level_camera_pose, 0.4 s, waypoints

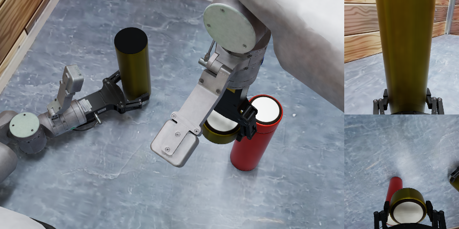R 79 563 295, -1 100 1, -80 -1 60, 68. L -80 809 509, 85 7 52, 52 0 -86, 65. Camera 865, 1 88 47, 100 -1 0
R520641324499600501420499560068 L480702377585507552552500414065

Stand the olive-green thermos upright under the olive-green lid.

R520641324499600501420499560027 L480700377585507552552500414024
